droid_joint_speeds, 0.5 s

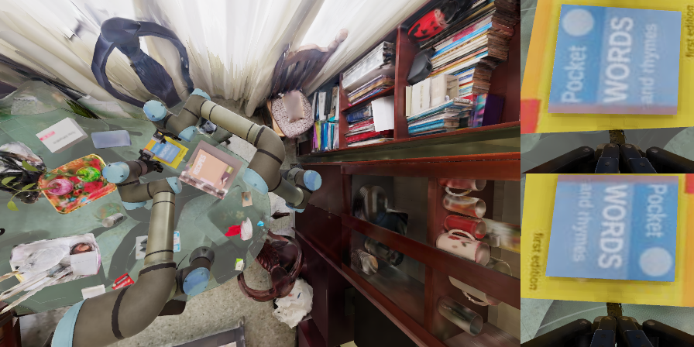R joints 121 -36 56 -110 -80 90, 683 65 18, -6 16 -98, 92 38 1, 0. L joints 72 -60 102 -140 -97 -139, 615 225 19, 7 -17 -98, -92 -39 0, 0. Camera 367 -52 996, -17 -16 -97, -59 -77 23

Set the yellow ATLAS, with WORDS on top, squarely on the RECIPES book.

[0.01, 0.00, -0.01, 0.01, 0.00, 0.01, 1.00, -0.01, 0.01, -0.02, 0.02, 0.00, -0.01, 1.00]
